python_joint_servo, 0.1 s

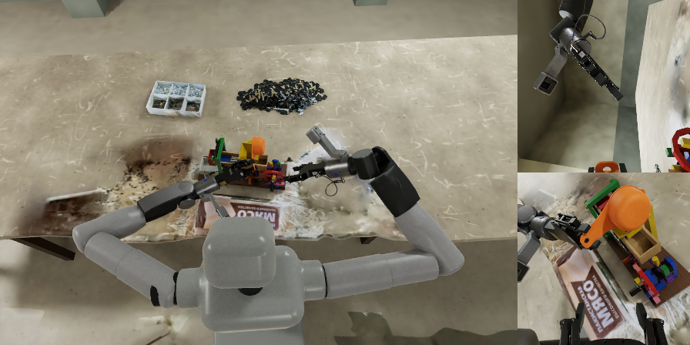R joints 131 83 -113 -115 111 62 21, 363 -153 236, 24 74 -63, 71 -58 -41, 63. L joints -84 58 109 -112 12 -17 29, 413 -16 220, 34 -92 17, -4 -19 -98, 30. Camera -122 -22 1145, 48 -1 -88, -5 -100 -1
right.servo_j([2.281, 1.456, -1.966, -2.008, 1.930, 1.074, 0.374])
right.gripper.move(0.063)
left.servo_j([-1.475, 1.020, 1.895, -1.952, 0.217, -0.293, 0.502])
left.gripper.move(0.030)

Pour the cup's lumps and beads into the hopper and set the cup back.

right.gripper.move(0.064)
left.servo_j([-1.590, 1.052, 1.884, -2.011, 0.198, -0.265, 0.290])
left.gripper.move(0.000)
